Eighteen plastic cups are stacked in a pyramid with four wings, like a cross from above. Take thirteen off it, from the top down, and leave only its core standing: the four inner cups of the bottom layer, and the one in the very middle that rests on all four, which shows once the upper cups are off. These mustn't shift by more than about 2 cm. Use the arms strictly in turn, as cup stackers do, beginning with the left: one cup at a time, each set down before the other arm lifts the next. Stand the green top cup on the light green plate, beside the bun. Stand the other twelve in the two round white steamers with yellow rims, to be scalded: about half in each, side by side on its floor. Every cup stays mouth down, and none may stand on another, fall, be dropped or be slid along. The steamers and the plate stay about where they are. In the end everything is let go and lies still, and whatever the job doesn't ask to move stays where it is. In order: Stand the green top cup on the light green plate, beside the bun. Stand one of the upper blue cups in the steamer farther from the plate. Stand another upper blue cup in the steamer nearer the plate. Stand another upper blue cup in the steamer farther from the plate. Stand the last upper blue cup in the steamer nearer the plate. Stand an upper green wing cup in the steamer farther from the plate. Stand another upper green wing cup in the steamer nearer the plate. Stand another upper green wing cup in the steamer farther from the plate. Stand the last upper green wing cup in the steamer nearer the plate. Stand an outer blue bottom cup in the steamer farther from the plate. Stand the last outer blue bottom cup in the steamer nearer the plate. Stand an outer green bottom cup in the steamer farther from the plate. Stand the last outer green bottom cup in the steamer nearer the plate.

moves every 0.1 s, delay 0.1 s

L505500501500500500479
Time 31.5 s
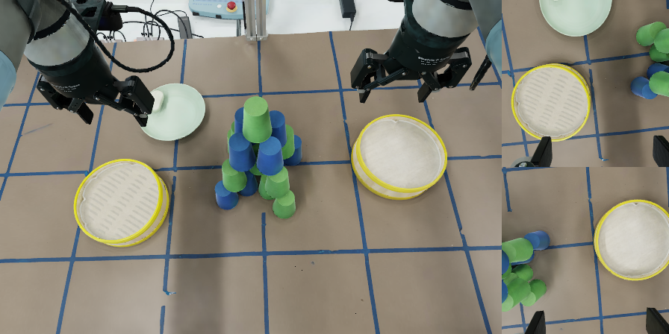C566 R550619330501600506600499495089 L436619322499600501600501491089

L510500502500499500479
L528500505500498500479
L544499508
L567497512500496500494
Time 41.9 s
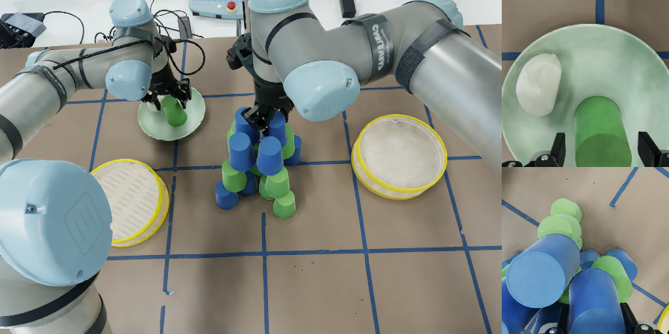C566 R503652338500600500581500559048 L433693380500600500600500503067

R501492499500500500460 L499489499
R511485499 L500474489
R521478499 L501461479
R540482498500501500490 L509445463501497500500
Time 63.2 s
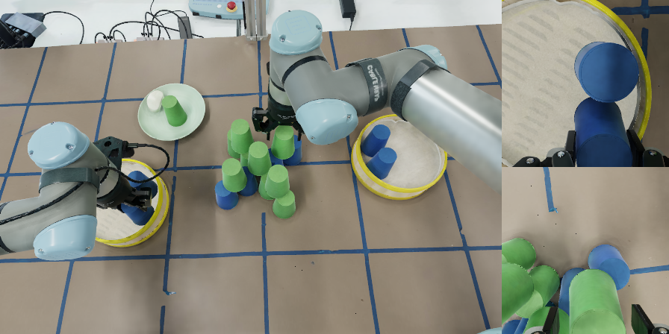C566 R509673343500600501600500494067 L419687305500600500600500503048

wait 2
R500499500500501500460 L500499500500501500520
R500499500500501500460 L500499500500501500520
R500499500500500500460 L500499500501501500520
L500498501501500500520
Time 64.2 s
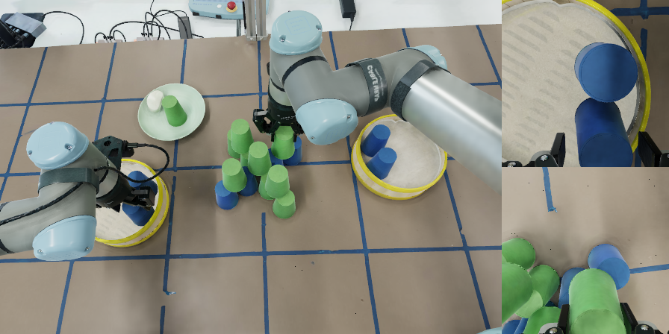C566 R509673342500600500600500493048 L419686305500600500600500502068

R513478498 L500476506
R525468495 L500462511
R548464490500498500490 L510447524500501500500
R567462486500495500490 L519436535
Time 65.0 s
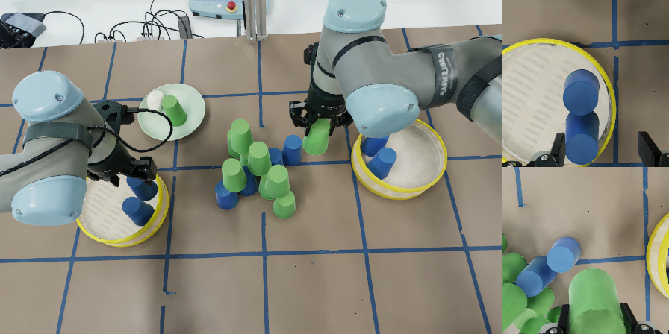C566 R530660338500600500600500500048 L427666315500600501600500500067

R609488474499480500490 L600475519499508500500
R608493474499479500490 L604484513500509500500
R603499475499479500490 L601492507500508500500
R597504477500480500490 L597497503500508500500
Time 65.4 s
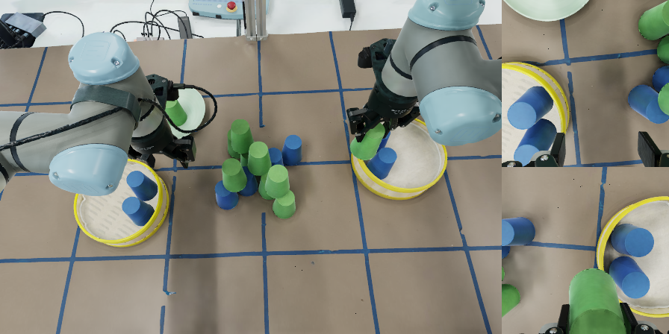C566 R556656333500600500599500515048 L450659321500600501600500493067

R583510480500482500490 L584502500500507500500
R570514483500484500490 L573505499499507500500
R551515488500488500490 L554506499499505500500
R536514491500492500490 L539506500499504500500
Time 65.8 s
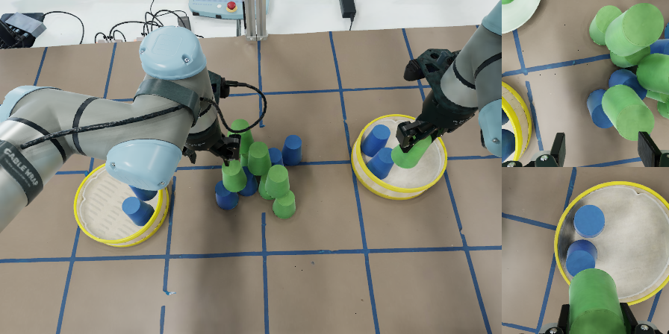C566 R577658328500600499595500531048 L470659322500600501599500487067

R522511495500495500490 L525505500
R512507497 L515504500
R506504499 L508503500
R503502499 L504502500
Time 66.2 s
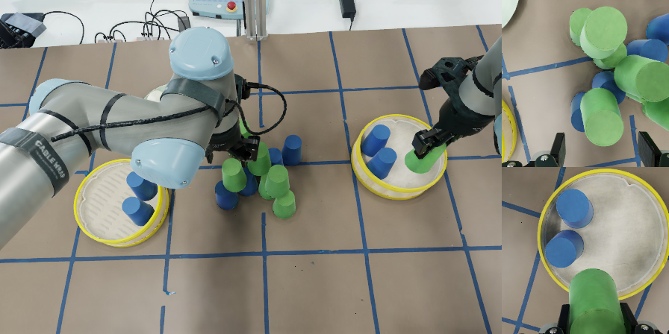C566 R584660326500600499593500536048 L477660322500600500599500484067

R502501500 L502502500
hold
hold
hold
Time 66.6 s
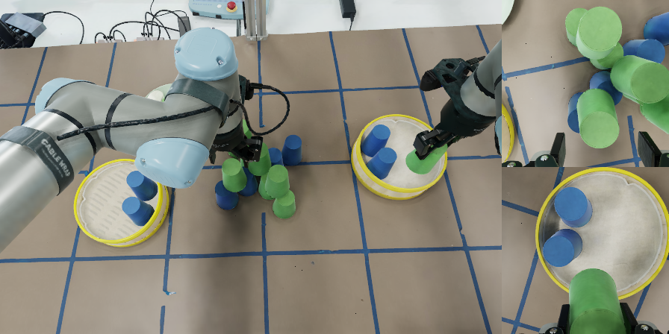C566 R584661326500600499593500536048 L479660322500600500599500484067

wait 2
R500508499 L499503500
R500516499 L499508500
R500532499 L499516500
R500547499 L500524500
R501556499 L500529500
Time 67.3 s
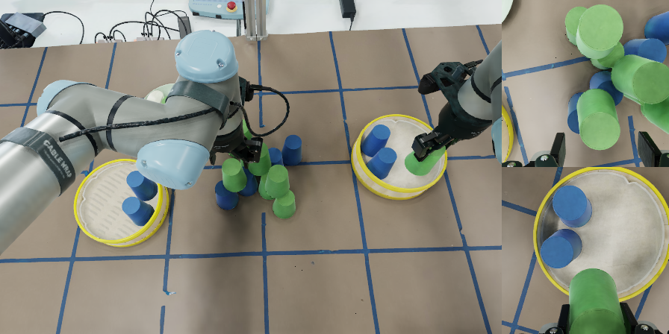C566 R585664326500600500593500536048 L478662322500600500599500484067

R500561499 L500531500
R500556499 L500529500
R500549499 L500526500
R500537499 L500520500
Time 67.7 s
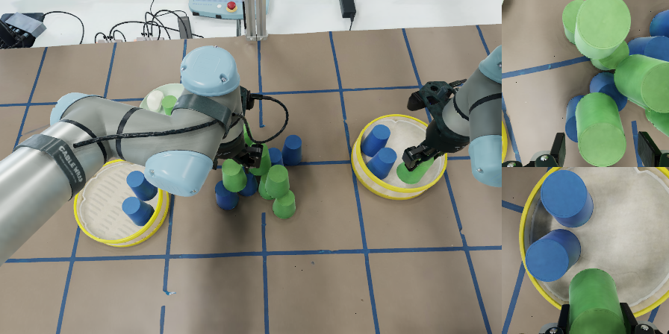C566 R585678326500600500593500536048 L478669322500600500599500484067

R500527499 L500514500
R500517499 L500509500
R500510500 L500505500
R500506500 L500503500
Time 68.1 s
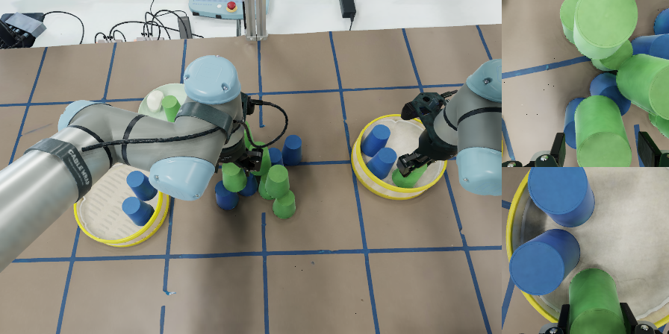C566 R585685326500600500593500536048 L479673322500600500599500484067

R500504500
R500502500
hold
hold
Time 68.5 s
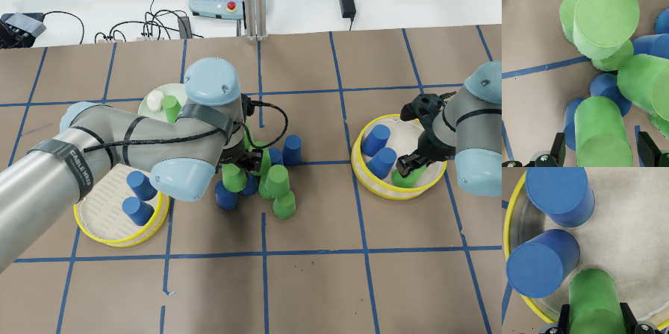C566 R585686326500600500593500536048 L479673322500600500599500484067

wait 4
R500500500500500500520 L500499500500500500460
R500500500500500500520 L500499500500500500460
R500500500500500500520 L500499500500500500460
R500500500500500500520
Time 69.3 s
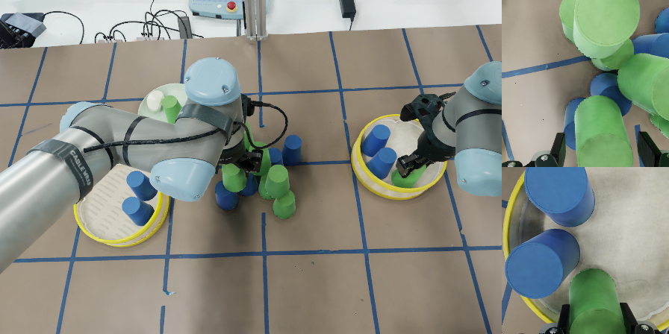C566 R585686326500600499593500536050 L478673321500600500599500484052

R500499500500500500518 L500499501501500500460
L500499501501500500460
R500494500 L500495501501500500460
R500489500 L499492500500500500460
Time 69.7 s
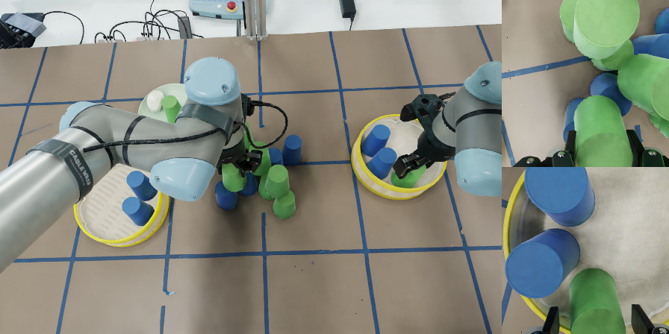C566 R585686326500600499593500536068 L478673322500600500599500484047

R498471500 L491482500
R497454500 L482473501
R485435499501502500500 L463468504500498500490
R473420498501503500500 L446466505500496500490
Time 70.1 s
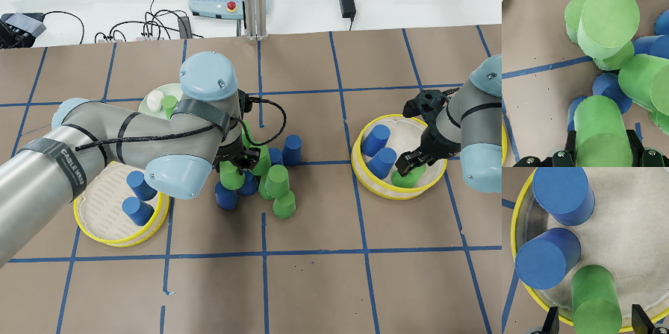C566 R584680325500600499593501536068 L477669322500600500599500484047

R449420495501506500500 L431468507500493500490
R430424492501508500500 L421472507500489500490
R411438490500510500500 L414478507499485500490
R398451488500512500500 L410482507499482500490
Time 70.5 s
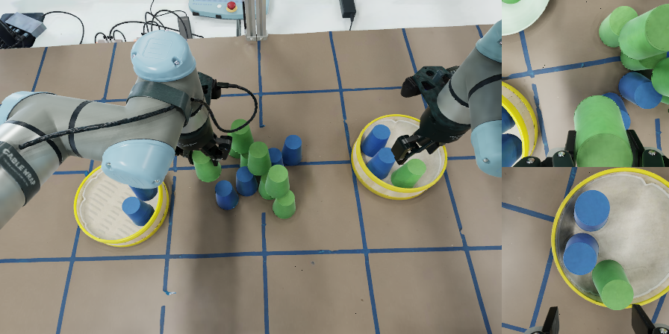C566 R572660325500600500595500531068 L459660324500600501600500491047

R390466487500513500500 L408486507499480500490
R385477486500514500500 L407489507499478500490
R383489486500515499500 L408493507500477500490
R383498486500515499500 L408497507500476500490
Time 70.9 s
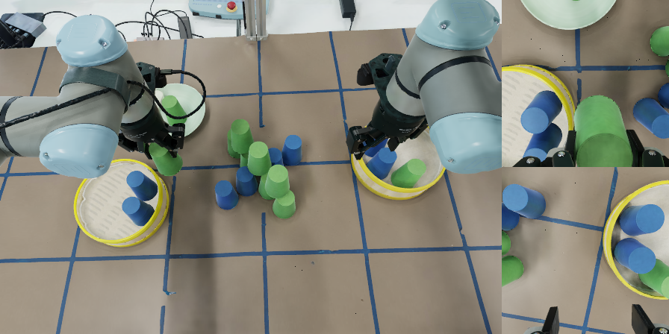C566 R549653322500600500598500522068 L440657326500600500600500506047

R389506487500514499500 L413502507500477500490
R395512487501513500500 L418507506500478500490
R411517490501512500500 L431512505500481500490
R425521491501510500500 L442516505500484500490
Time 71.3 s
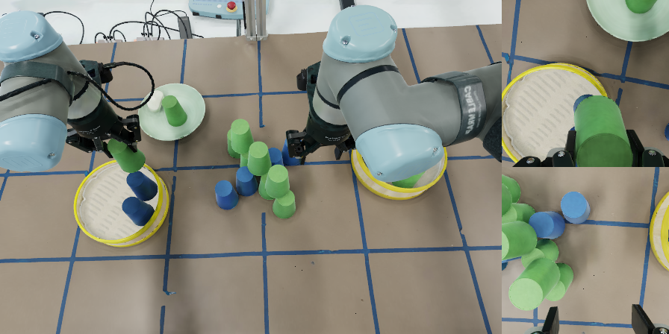C566 R522654319500600499600500510068 L419657328500600501597500525047

R446520494501508500500 L458516503499489500490
R462517496500505500500 L471515502499492500490
R477512498500503500500 L482512501499496500490
R487507499 L490508500
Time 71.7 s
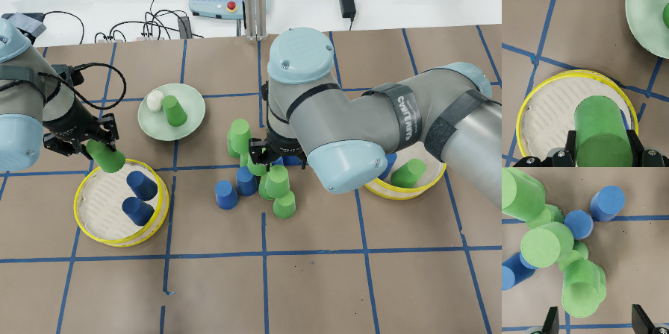C566 R507658317500600500600500503068 L407660329500600501594500535047

R493504500 L495506500
R496502500 L497504499
R497501500 L498503499
L499503499
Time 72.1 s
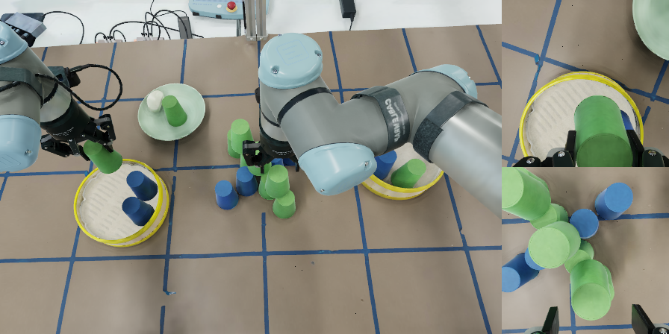C566 R505660317500600499600500502068 L406661329499600501593500536047

L499503499
L500502500
hold
hold
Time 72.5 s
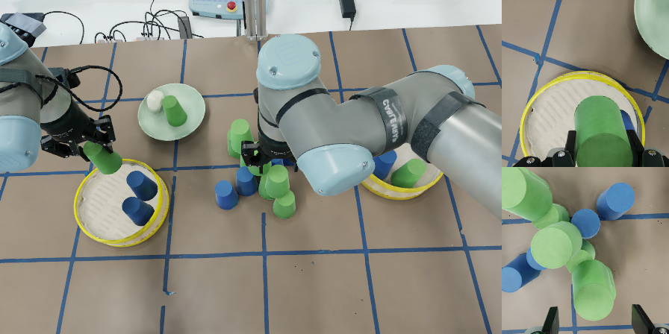C566 R504660317500600500600500502068 L405662329500600500593500536047

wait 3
R501504500 L500507500
R501508500 L501515500
R500516500 L501531499
R500525500 L501546498
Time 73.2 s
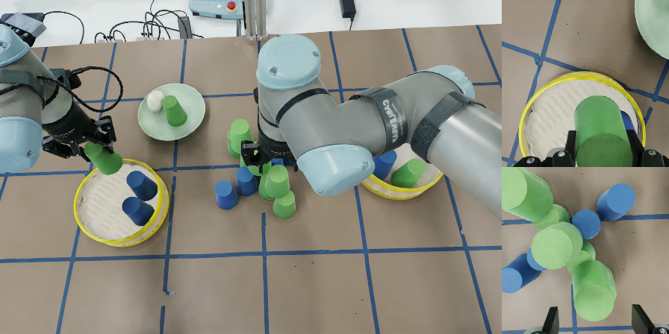C566 R504660317500600500600500502068 L405663329500600500593500536047

R500530499 L501555498
R500533499 L501560499
R501530499 L501555499
R501527499 L501548499
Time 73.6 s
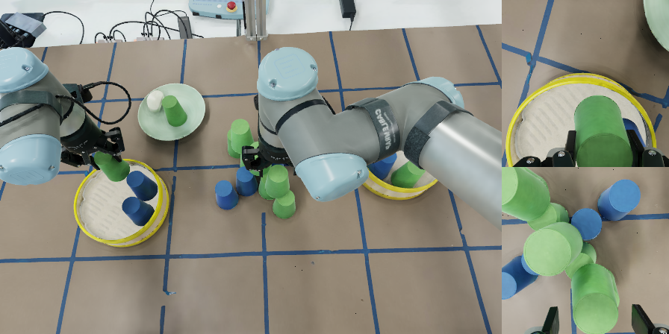C566 R504666317500600500600500502068 L405675329500600500593500536047

R501521499 L501536499
R501515499 L501526499
R501510499 L501517499
R501506499 L501510499
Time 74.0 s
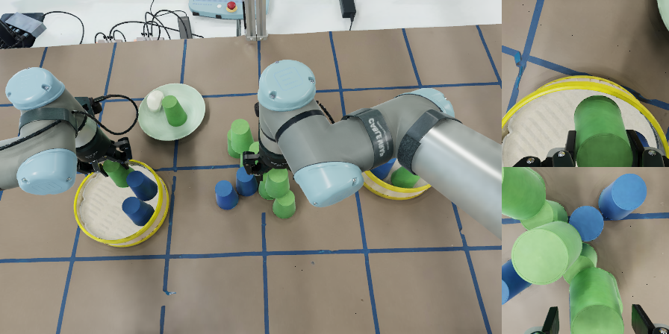C566 R504671317500600500600500502068 L405685329500600500593500536047

R501504499 L500505499
R500503499 L500503499
hold
hold
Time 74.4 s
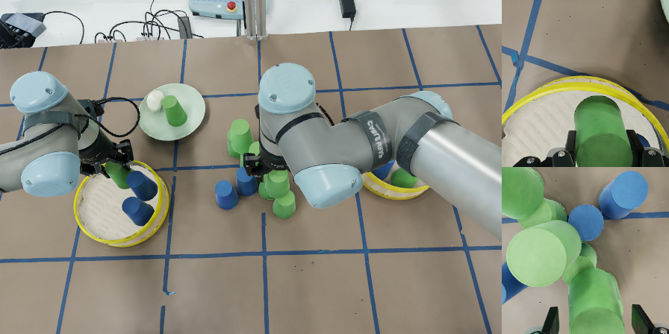C566 R505673317500600500600500502068 L405686329500600500593500536047

hold
hold
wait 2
R500499500500500500460 L500499500500500500520
R500499500500500500460 L500499500500500500520
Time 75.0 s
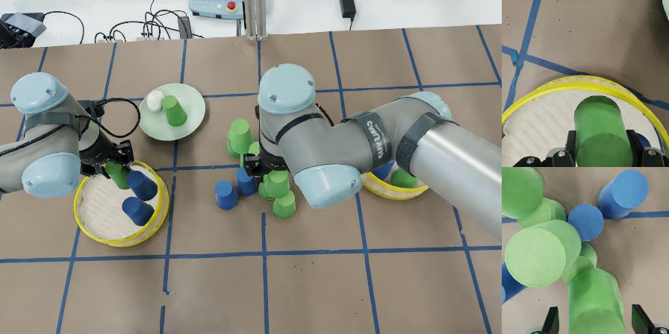C566 R505673317500600500600500502068 L405687329500600500593500536047

R500499501500500500460 L500499500500500500520
R500498501 L500499500500500500520
R500498501500500500460 L500499500500500500516
R500499501500500500460
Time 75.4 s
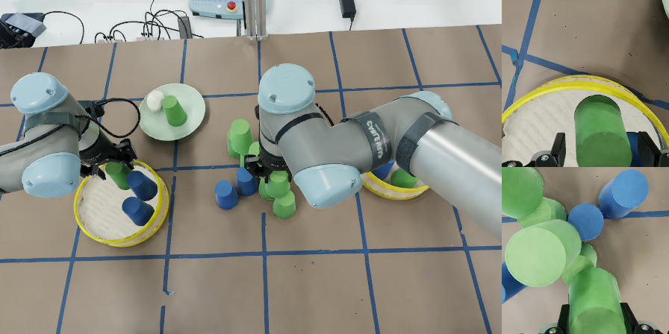C566 R505673317500600499600500502048 L405687328500600500593500536067

R500495501500500500460 L500494501
R501491501500500500460 L500489501
R512480506 L501471501
R523470511 L503456501
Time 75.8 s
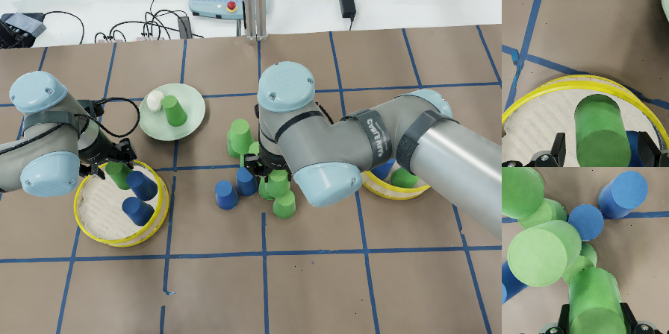C566 R505671317500600499600500502047 L405685329500600500593500536067

R543466522501501500490 L515436504500501500500
R560465531501502500490 L526422506500503500500
R575469539501504500490 L549421511500505500500
R586472544500506500490 L567425515500507500500
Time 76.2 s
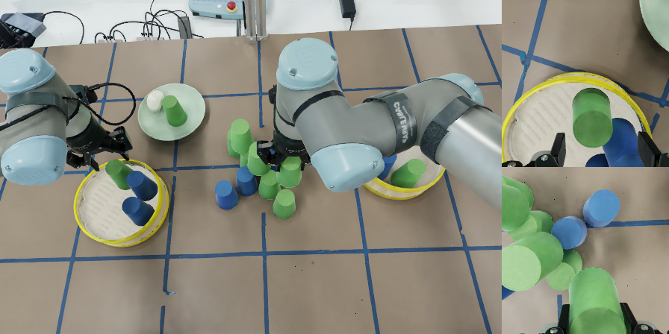C566 R513664322500600500600500501047 L408672330500600500594500535067

R592477547500507500490 L585439519500510500500
R595480548500509500490 L598452522500512500500
R597485549500510500490 L607467524500513500500
R598488550500511500490 L612479525500514500500
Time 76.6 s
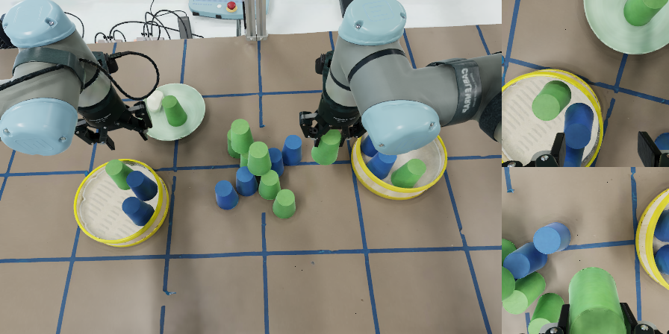C566 R537658334500600500600500494047 L430655335500600500596500527067

R598493550500511500490 L614491526500514500500
R598497549500511500490 L614499526500515500500
R593502546500511500490 L608508524500514500500
R588507544500510500490 L602515522500514499500
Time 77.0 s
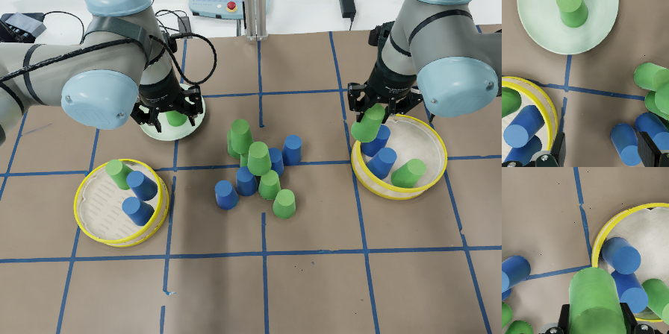C566 R558656345500600500599500486047 L453652341500600500599500516067

R575512537500509500490 L587520519500512500500
R564516532500508500490 L574524516500510500500
R546515523500506500490 L554522511500507500500
R533514516500504500490 L538520508500505500500
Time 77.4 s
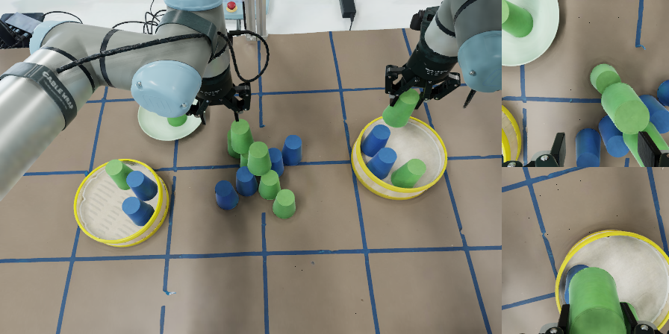C566 R576658355500600500598500479047 L475656345500600500600500506067

R520510510 L523514505500503500500
R511507506 L513509503
R506505503 L507506502
R503503502 L504504501
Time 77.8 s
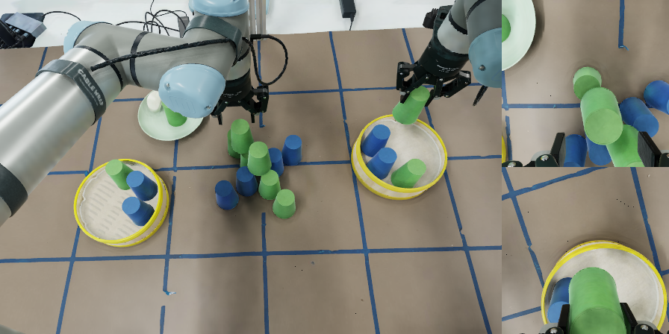C566 R582660358500600500597500476047 L482660347500600500600500503067

R502502501 L502503501
R501502501
hold
hold
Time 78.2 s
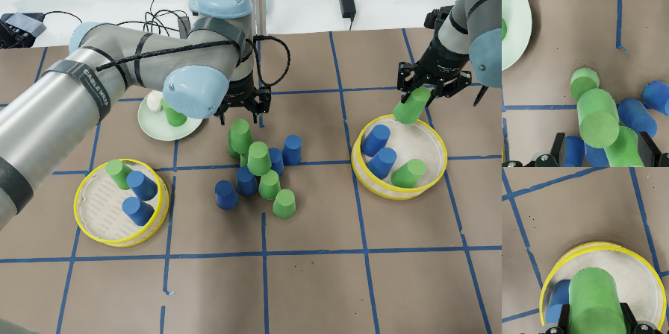C566 R583661358500600500597500476047 L483661347500600500600500502067

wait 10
R500507499 L500504500
R500515499 L500508500
R501532498 L500516500
R501546498 L501524501
R501556499 L501530501
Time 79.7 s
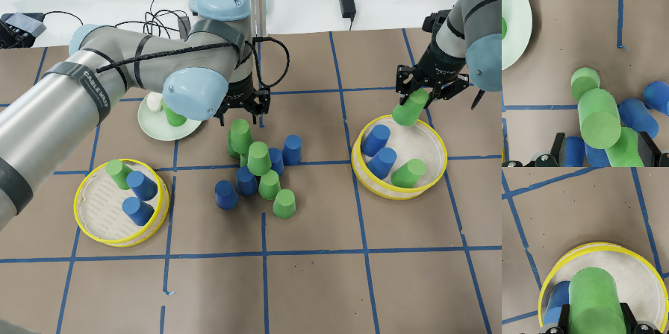C566 R583664358500600500597500476047 L483662347500600500600500503067

R501560499 L501533501
R501556499 L501530500
R501549500 L500527500
R501537500 L500521500
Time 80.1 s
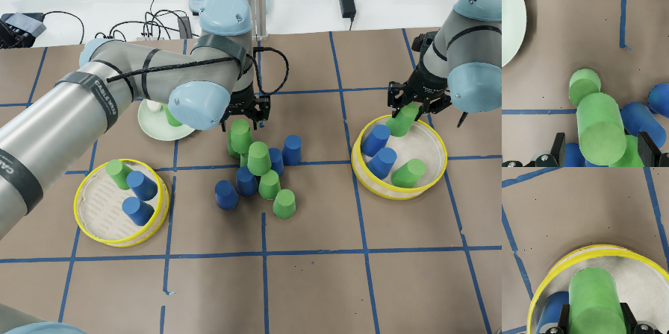C566 R583678358500600500597500476047 L483668347500600500600500503067

R501527500 L500516500
R501518500 L500511500
R501511500 L500507501
R501506500 L501505501
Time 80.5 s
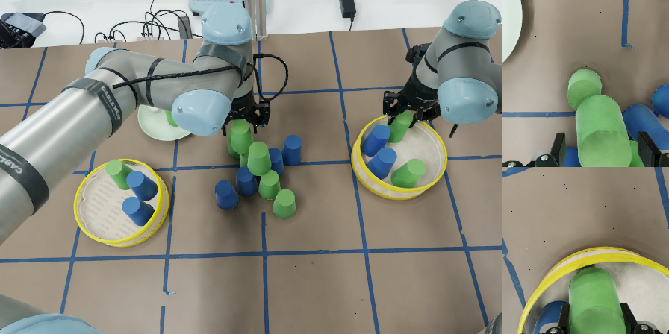C566 R583685358500600500597500476047 L483672347500600500600500503067

R501504500 L501503501
R501502500 L501503501
R501502500
hold
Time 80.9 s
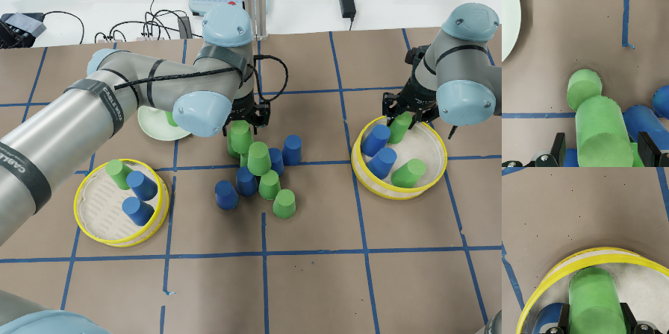C566 R583686358500600500597500476047 L483673347500600500600500503067

hold
hold
hold
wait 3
R500499500500500500521 L500499499500500500460
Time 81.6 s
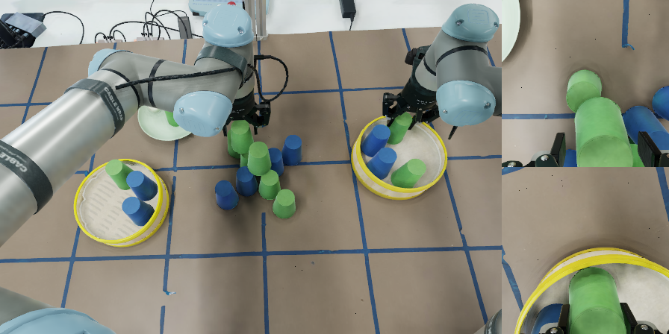C566 R583686358500600500597500476047 L483673347500600500600500503067

R500499500500500500521 L499499499500500500460
R500499500500500500521 L499499499500500500460
R500499500500500500521
R500499500500500500518 L499499499500500500460
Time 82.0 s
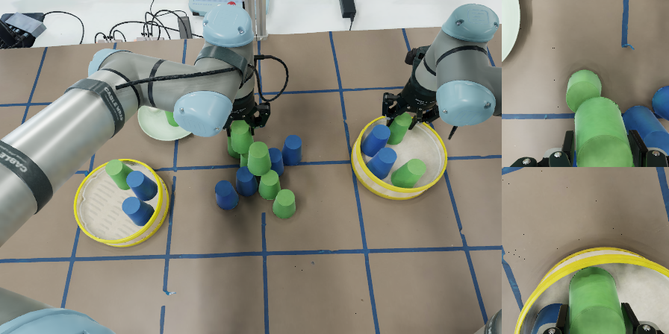C566 R583686357500600500597500476058 L483673347500600500600500503049

L499500499500500500460
R500494500 L499495500500500500460
R500490500 L499491500500500500460
R499474500 L488480493
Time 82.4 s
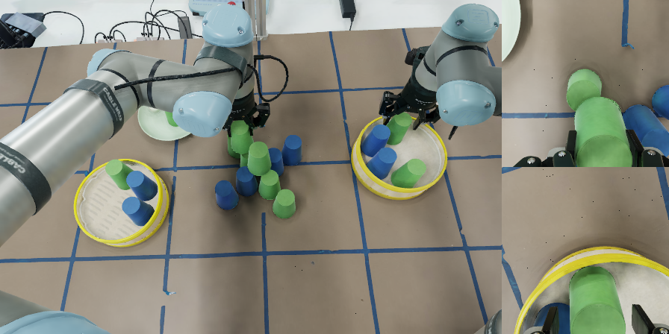C566 R583686357500600500597500476068 L483673347500600500600500502047

R498459500 L477470487
R488442497 L457466474500501500490
R479428493 L440466462500503500490
R457433486 L426469452500505500490
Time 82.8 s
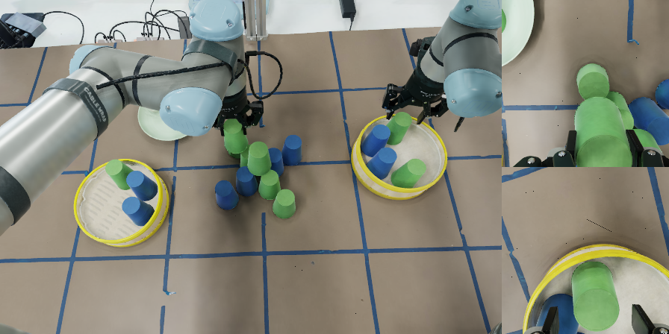C566 R582677357500600500597500476068 L478667344500600500600500502047

R438442480 L416473446500508500490
R420463476 L411478442500510500490
R409481473 L407482440499512500490
R403499473 L406487438499513500490
